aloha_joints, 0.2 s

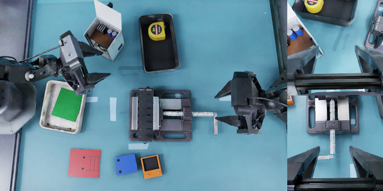R joints 14 -28 59 -21 26 33, -39 -182 136, 1 59 -81, 100 -4 -1, 51. L joints 10 -17 63 -51 -13 45, 94 146 116, 31 -72 -62, -93 -36 -5, 63. Camera -152 4 806, 22 3 -98, 0 -100 -3
[0.181, -0.304, 1.105, -0.885, -0.234, 0.788, 0.90, 0.247, -0.488, 1.022, -0.370, 0.450, 0.570, 0.73]

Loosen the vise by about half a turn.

[0.279, -0.250, 0.939, -0.737, 0.112, 1.048, 0.91, 0.267, -0.450, 1.003, -0.383, 0.475, 0.581, 0.72]
